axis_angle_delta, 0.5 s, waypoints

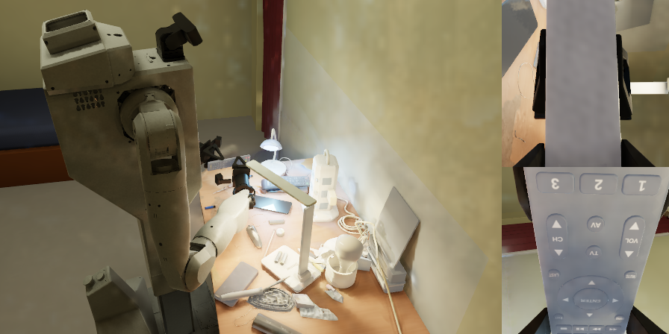R 366 186 154, 23 95 20, 0 -20 98, 45. L 296 205 160, 53 -83 -18, 0 -21 98, 45. Camera -140 -1201 1141, 31 77 -56, 93 -37 0

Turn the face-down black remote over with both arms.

right position: 0.0 0.1 0.1; rotation: -1.00 0.02 0.00 4.5; gripper: 3.0
left position: 0.0 0.1 0.0; rotation: -1.00 0.01 0.01 4.4; gripper: 3.0
